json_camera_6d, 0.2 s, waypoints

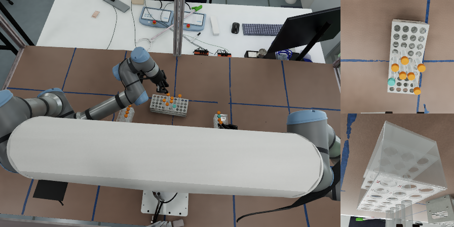R 308 71 1372, -34 -48 81, -91 37 -17, 15. L -24 -142 1285, 39 41 83, 8 -91 41, 36. Camera 1394, 0 -42 -91
{"right": {"position": [0.308, 0.071, 1.372], "rotation": [0.216, 0.799, 0.561, -0.915, 0.367, -0.169], "gripper": 0.015}, "left": {"position": [-0.024, -0.142, 1.285], "rotation": [-0.919, 0.095, 0.383, 0.078, -0.907, 0.414], "gripper": 0.036}}

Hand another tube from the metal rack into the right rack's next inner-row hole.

{"right": {"position": [0.307, 0.075, 1.381], "rotation": [0.216, 0.800, 0.560, -0.916, 0.365, -0.169], "gripper": 0.000}, "left": {"position": [-0.026, -0.138, 1.288], "rotation": [-0.813, 0.354, 0.462, -0.155, -0.897, 0.414], "gripper": 0.036}}
